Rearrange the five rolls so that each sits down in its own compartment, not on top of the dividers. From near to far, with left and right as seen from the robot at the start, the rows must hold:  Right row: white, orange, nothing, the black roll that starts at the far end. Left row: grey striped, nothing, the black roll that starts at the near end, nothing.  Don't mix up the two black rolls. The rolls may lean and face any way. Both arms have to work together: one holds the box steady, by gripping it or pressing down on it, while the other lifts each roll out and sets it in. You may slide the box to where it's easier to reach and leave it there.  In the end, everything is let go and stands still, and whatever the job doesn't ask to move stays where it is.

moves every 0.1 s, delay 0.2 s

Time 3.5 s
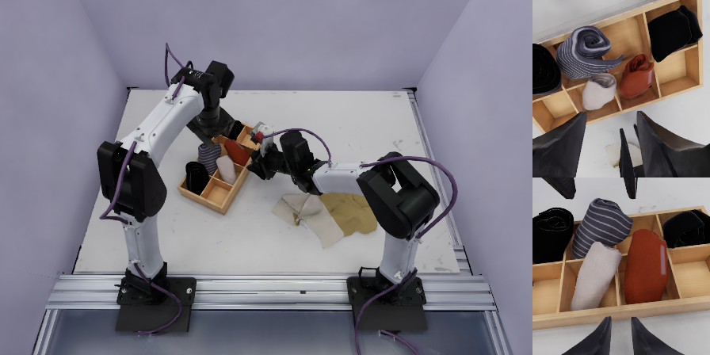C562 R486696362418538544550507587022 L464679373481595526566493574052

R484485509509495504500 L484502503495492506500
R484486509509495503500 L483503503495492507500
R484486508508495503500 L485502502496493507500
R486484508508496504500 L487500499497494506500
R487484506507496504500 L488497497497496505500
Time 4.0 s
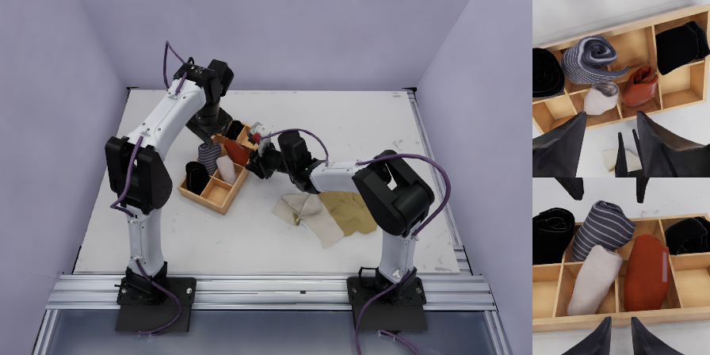C562 R485696364417537543547504588022 L462681376477595521561498579052

R489484506506497504500 L489495497498497504500
R489485506506497504500 L490495498499498504500
R489485506506497504500 L490497498499498504500
R490486505506498504500 L491497498499498503500
R493490503504498503500 L494498499
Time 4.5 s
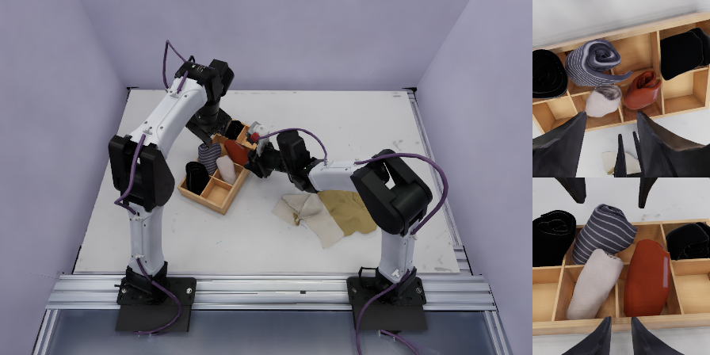C562 R483695365416535542546502589022 L460681375474595519560500580052

R496494501 L497499500
R499498501
hold
R501502500
R502503500
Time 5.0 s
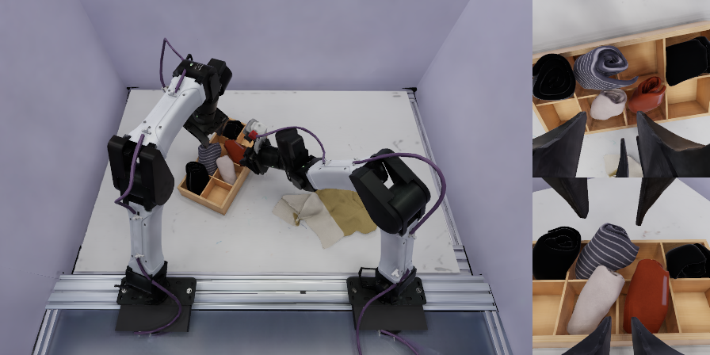C562 R481692365414530541544500590022 L459681375472594517558502581052

R502502500
R502502500
R501502500
R501502500
R501502500
R501502500
R495509502
R490514503
R487517504500499499500
R486512503
R489505503
R492501504503500502500
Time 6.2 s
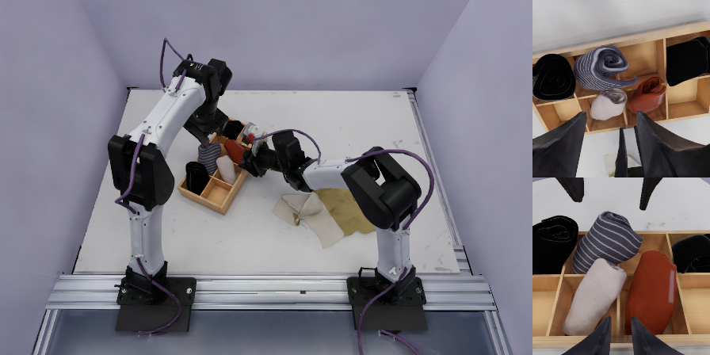C562 R479699365415534540543502590022 L459681375472594517558502581052

R494501504503501502500
R495503504
R496503503
R496503503
R497503502
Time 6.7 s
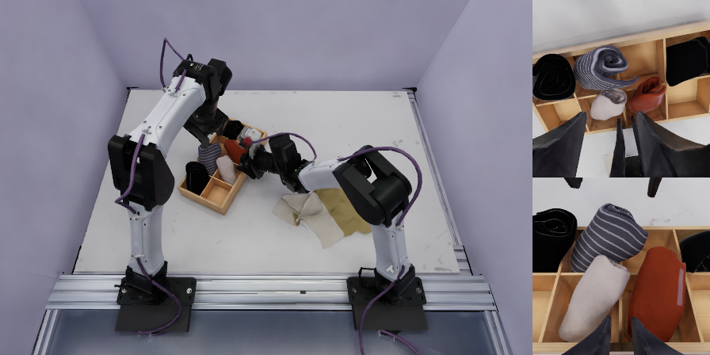C562 R478701366414532540542501591022 L459681375472594518558502581052

R497503501
R498503500
R499503500
R499503500
R499503500
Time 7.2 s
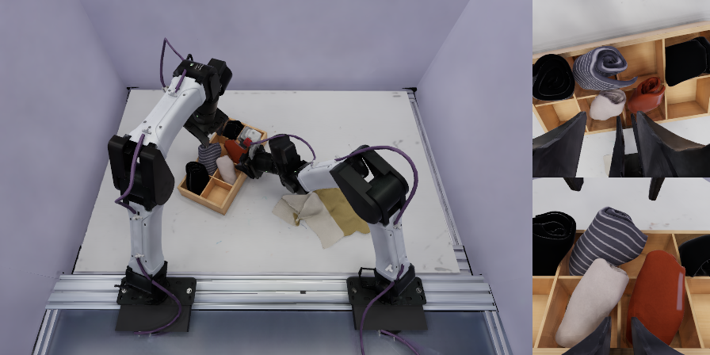C562 R477702366414530540542500591022 L459681375472594518558502581052

R499503500
R499502499499500499479
R500502500499500499479
R501502500499500499487
R502502500
R502502500
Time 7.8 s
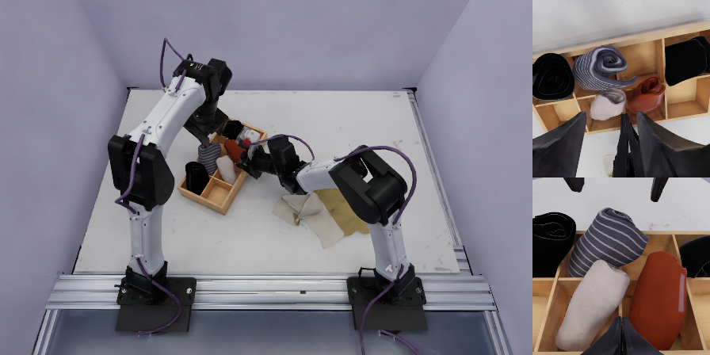C562 R476702367414530541543500590003 L459681375472594518558502581052

R502502500
R502502500
R501502500
R501502499
R501502499
R501502498
R501502498
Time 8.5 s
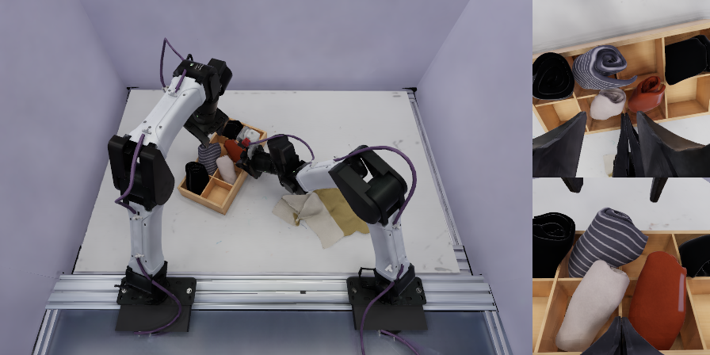C562 R476702367414531541543500590003 L459681375472594518558502581052

R500502498
R500502498
R501502498
R501502498
R501502499
R501502498
R500502498
R495500488 L498504502499497499500
R491498479 L497509505498494497500
R486498468 L496515508497491495500
R481498457 L495520511496488494500
R483498461 L496516509497490495500
R484499463 L499514509498491495500
R489499470 L500511508499492495500
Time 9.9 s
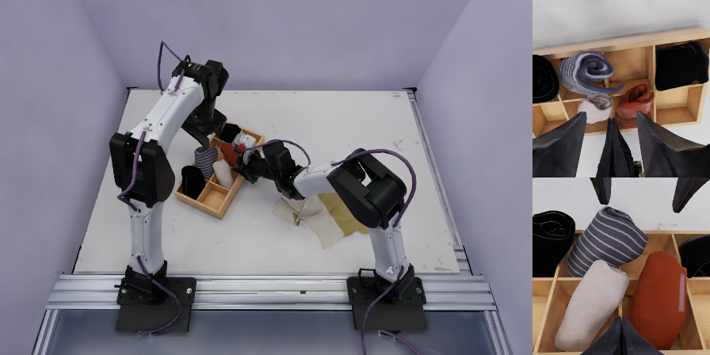C562 R472702359414532540542498591003 L457686377475596512552503586052

R493500473 L501511509499492495500
R493500474 L499511509499492496500
R493500475 L499510508499493496500
R494500477 L499507506500495497500
R496501479 L500505506500496497500
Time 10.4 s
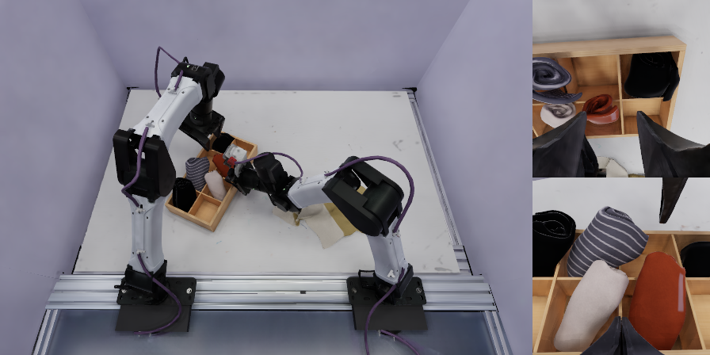C562 R468702352414531541542498591003 L457690378478597507545503589052

R496501480 L500506505500496498500
R496501480 L499507504499496498500
R496501479 L499508504499496498500
R496502480 L498507504499496499500
R498502482 L498506504500497499500
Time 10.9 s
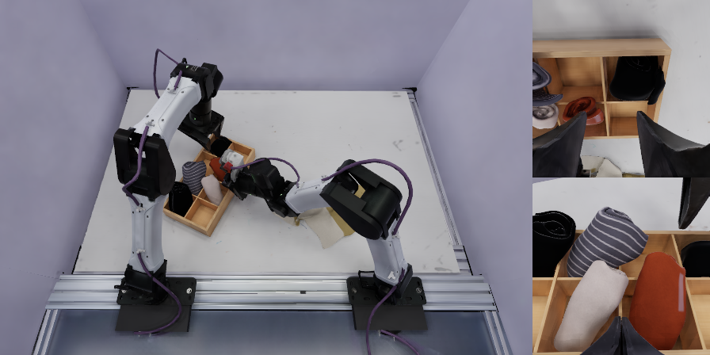C562 R466702349414531541543498590003 L457691379480598507543502590052

R499501485 L499505503
R501502487 L499504503
R501502487 L499504501
R501502488 L498504500
R501502488 L498504500
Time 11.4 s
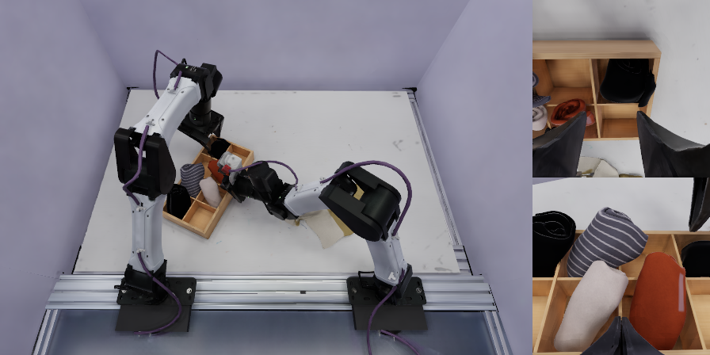C562 R465702348414531542543498590003 L457692380481598507542501591052

R501502489 L498503499
R500502492 L499503499
R500502496 L500503499
R501501499 L501502499
R501501499
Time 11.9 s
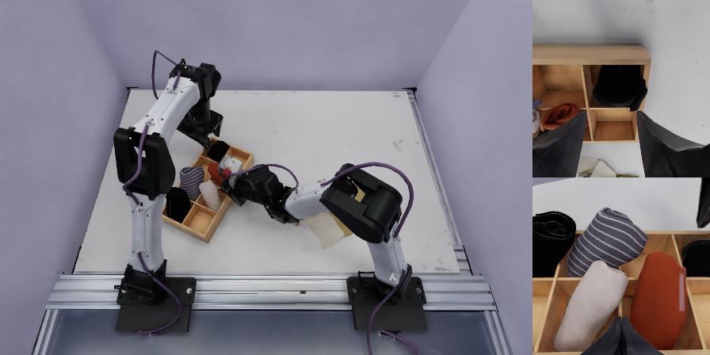C562 R465702345414531541543499590003 L456692380481598507540501591052

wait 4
L502509499
L503519499
L503526500
L503526502
L503523505
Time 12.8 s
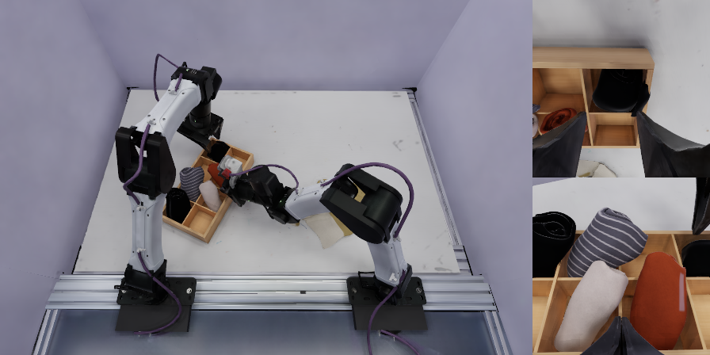C562 R465702345414531541543499590003 L456697379480598504540504591052

L503523505
L503523504
L501524503
L500518499
L500513497
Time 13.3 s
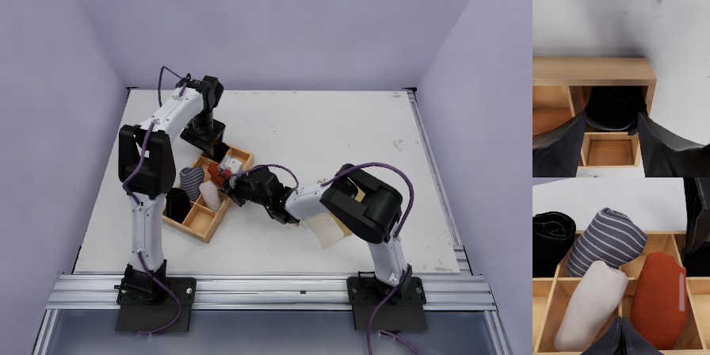C562 R465702345414531541543499590003 L457704381482598507540501592052

L500510498499500501506
L500509499499500501506
L500509499
L500507499
L500506499
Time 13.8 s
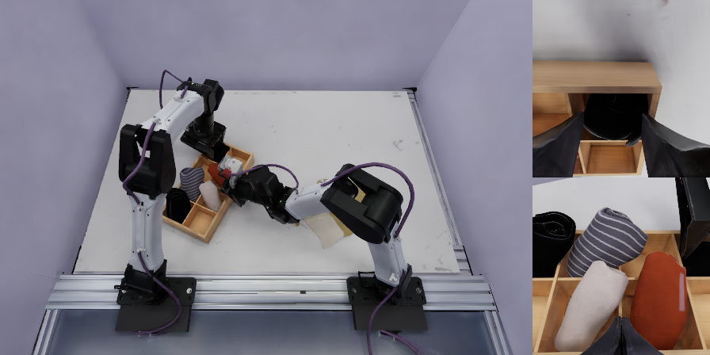C562 R465702344414531541543499590003 L457706380482598506540502592057

L500504499
L500502499
hold
L500500500500501501460
L500500500500501501460
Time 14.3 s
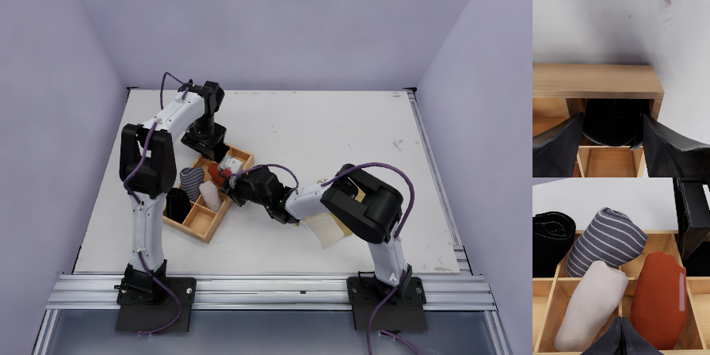C562 R466702344414531541543499590003 L457707380481598506539502592057

L500499500500501501460
L500499499500501501460
L500499499500501501460
L500499500500500500460
L500486500
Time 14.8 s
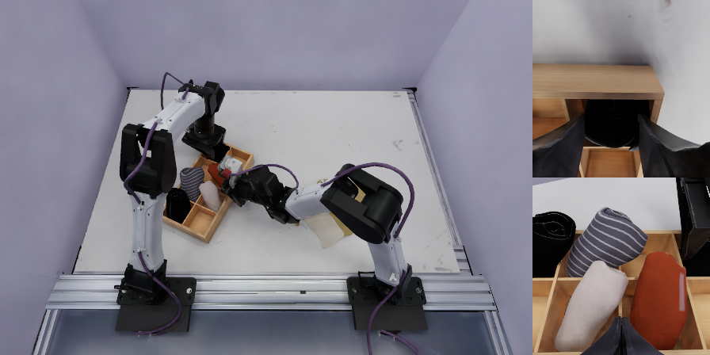C562 R466702344414531541543499590003 L457708380481598506539502592049

L500473500
L500455500
L500440501
L500450499
L500467496
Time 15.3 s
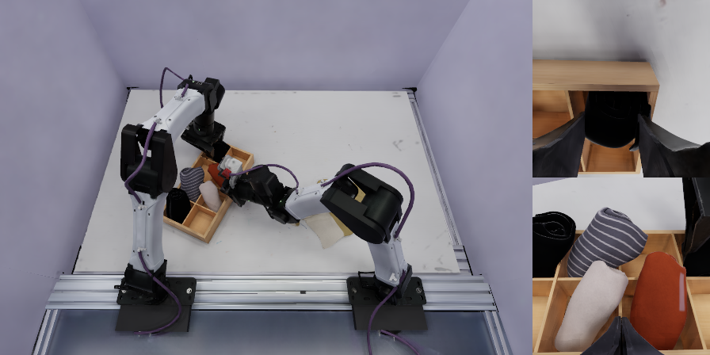C562 R466702344414531541543499590003 L457700381480598506540502592049

L500485495
L500489495
L501489499
L501489501
L502490502
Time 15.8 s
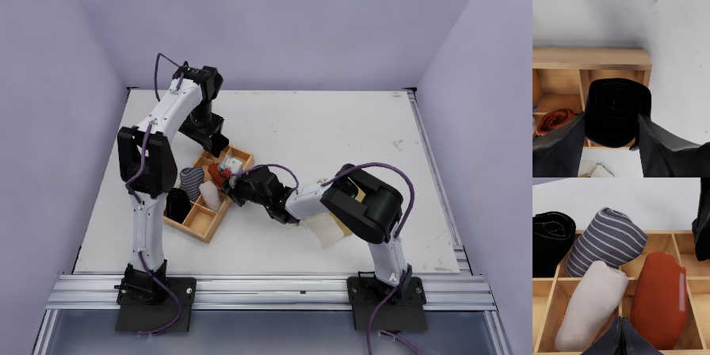C562 R466702344414531541543499590003 L456694380480598505540504592049

L502493501
L501496501
L501497500
L501497501
L501497501
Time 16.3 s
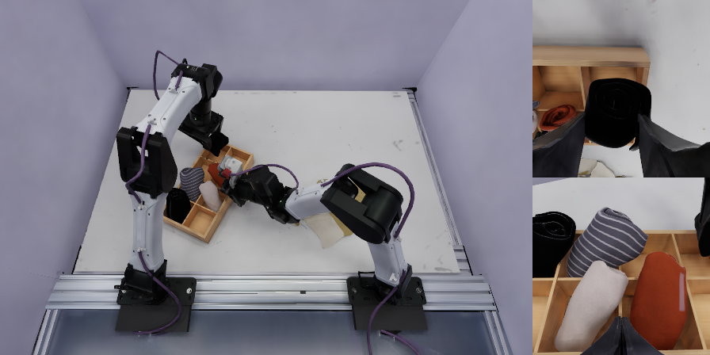C562 R466702344414531541543499590003 L456693381480598506540503592049

L501497501
L500497501
L500498501
L500498501
L500498501
